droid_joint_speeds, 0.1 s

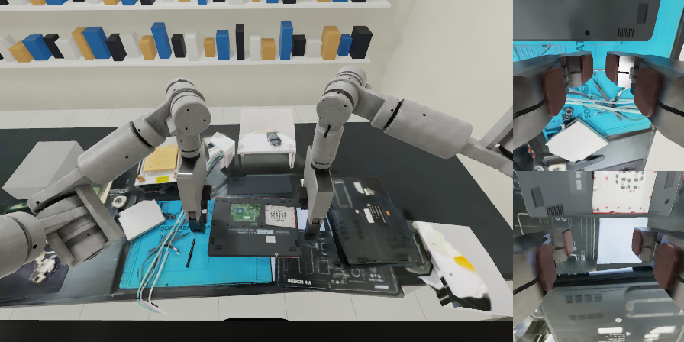R joints -17 81 16 -73 69 100 -29, 452 -169 58, 1 -5 -100, 100 -4 1, 97. L joints -134 -97 145 -84 -44 120 23, 434 181 56, -18 5 -98, -98 3 18, 28. Torso joints 338. Base. Camera 62 1 786, 64 0 -77, 0 -100 0

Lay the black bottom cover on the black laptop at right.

[-0.05, 0.04, -0.03, 0.07, -0.05, -0.06, 0.00, 0.05, 0.04, 0.00, 0.04, 0.06, 0.04, -0.07, 0.02, 0.72, 0.000, 0.000, 0.000, 0.00]
